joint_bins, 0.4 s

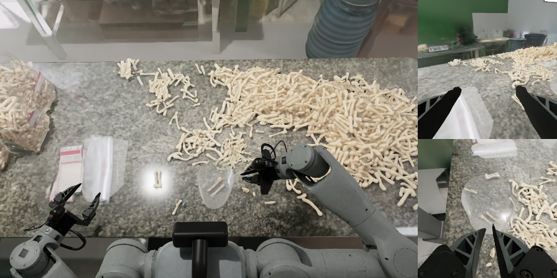R joints -137 2 147 -128 53 38 61, 297 -136 236, 9 63 -77, 99 -12 1, 16. L joints 128 -76 -163 -123 -29 28 -77, 257 399 226, 88 -39 -26, -41 -91 -3, 82. Camera -23 -37 1195, 44 2 -90, 0 -100 -2

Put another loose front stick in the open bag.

124 99 126 119 111 129 132 46 128 128 128 128 128 128 128 255
